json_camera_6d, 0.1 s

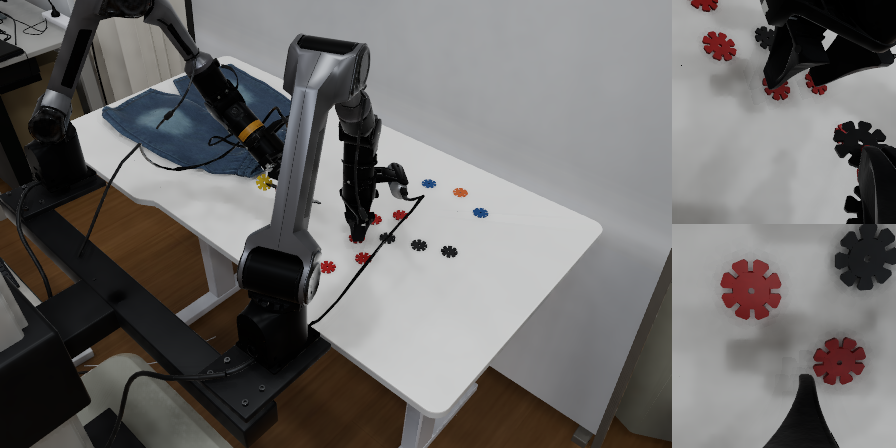R 40 3 1150, -2 77 64, 13 64 -76, 50. L -68 -70 1128, 66 75 -2, -19 14 -97, 2. Camera 794, 0 -76 -66
{"right": {"position": [0.040, 0.003, 1.150], "rotation": [0.991, -0.072, 0.111, 0.131, 0.638, -0.759], "gripper": 0.050}, "left": {"position": [-0.068, -0.070, 1.128], "rotation": [0.726, -0.645, -0.238, -0.191, 0.144, -0.971], "gripper": 0.002}}

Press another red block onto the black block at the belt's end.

{"right": {"position": [0.040, 0.002, 1.153], "rotation": [0.990, -0.081, 0.116, 0.141, 0.643, -0.753], "gripper": 0.050}, "left": {"position": [-0.069, -0.070, 1.128], "rotation": [0.728, -0.642, -0.239, -0.192, 0.143, -0.971], "gripper": 0.000}}
